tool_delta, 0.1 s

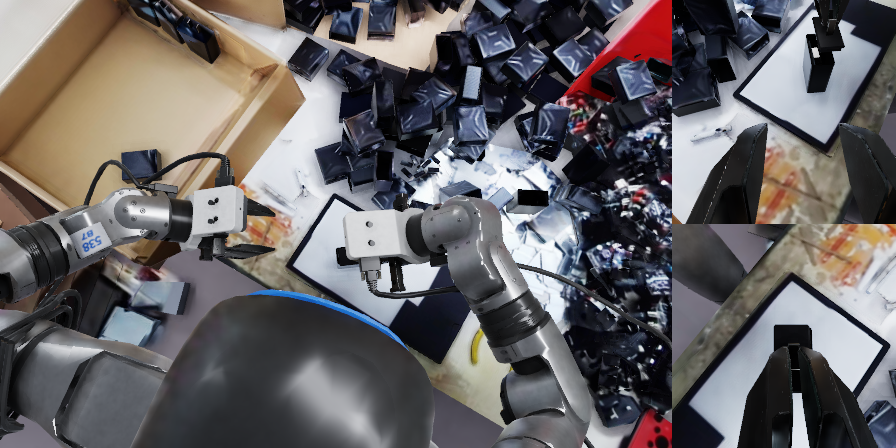R 29 667 103, -64 76 -7, -11 1 99, 5. L -87 655 129, 82 58 0, 1 -1 -100, 40. Camera 760, 0 98 21, 100 0 0

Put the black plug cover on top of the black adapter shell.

R498504507501499500495 L500500500500500500501
